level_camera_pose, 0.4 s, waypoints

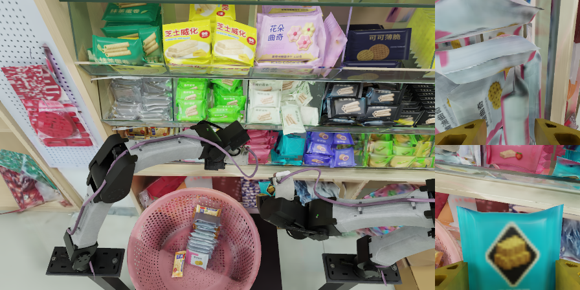R 163 838 431, -23 58 78, 97 6 24, 54. L 1 853 584, 3 85 52, -6 52 -85, 33. Camera 954, 0 81 59, 100 0 0
R541709358477558578597506524054 L500713396503585552494552415033

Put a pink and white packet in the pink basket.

R523720335478587544585495553050 L500717398502585552494552415027
